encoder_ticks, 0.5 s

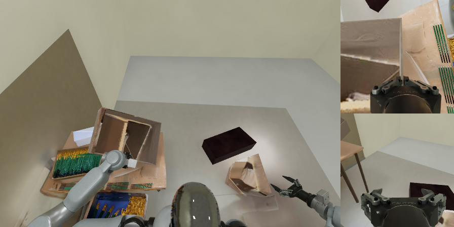R joints -124 39 110 94 42 -20 -74, 298 -564 218, 73 39 -56, 49 -87 3, 101. L joints 134 -2 -116 -129 2 29 75, 391 336 187, 42 -1 -91, -89 16 -42, 3. Camera -60 76 1180, 66 1 -75, 4 -100 2
641,2494,3301,3114,2531,1818,1201,101,3570,2020,724,575,2071,2375,2905,3

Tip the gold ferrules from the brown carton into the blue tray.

641,2494,3301,3114,2531,1818,1201,101,3586,2088,735,682,1848,2407,2883,0
